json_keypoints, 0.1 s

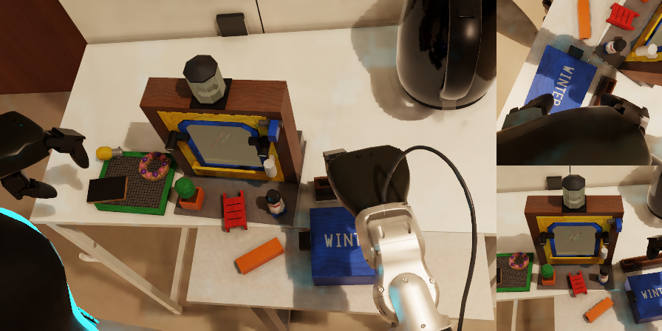R 283 -151 108, 1 27 -96, 82 55 16, 63, tips -32 45 128, -32 118 124, -56 44 54. L 258 236 154, 4 -16 -99, 82 -56 12, 45, tips 8 60 132, 6 113 136, 43 41 59. Camera 22 -196 708, 44 27 -86, 21 -96 -20
{"right": {"points": [282.6, -183.3, 223.8, 249.7, -173.5, 101.6, 317.2, -127.7, 115.1], "thumb": [-32.0, 45.4, 127.8], "index": [-32.0, 117.7, 124.0], "middle": [-56.0, 44.4, 53.8]}, "left": {"points": [252.6, 254.4, 272.1, 284.2, 217.5, 157.7, 231.2, 253.9, 149.7], "thumb": [8.0, 59.7, 131.9], "index": [5.9, 112.8, 136.0], "middle": [43.0, 41.0, 58.7]}}

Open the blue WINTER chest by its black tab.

{"right": {"points": [276.2, -172.6, 206.8, 242.1, -144.9, 90.8, 298.4, -117.7, 97.8], "thumb": [-31.5, 51.9, 127.9], "index": [-30.6, 112.9, 123.8]}, "left": {"points": [242.5, 280.5, 281.4, 257.1, 240.8, 166.5, 215.2, 263.8, 163.3], "thumb": [7.2, 66.0, 130.9], "index": [4.6, 106.8, 135.0]}}
